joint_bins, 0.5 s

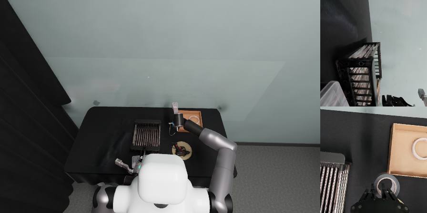R joints 81 23 -88 -76 134 35 -62, 581 -80 147, 44 4 -90, 7 -100 0, 15. L joints 36 14 19 -120 -89 -16 6, 390 131 109, 97 -10 -23, 22 -5 97, 18. Camera -125 4 1234, 63 2 -78, 4 -100 1

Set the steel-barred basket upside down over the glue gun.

120 130 137 161 108 149 149 0 113 153 114 113 125 153 156 67
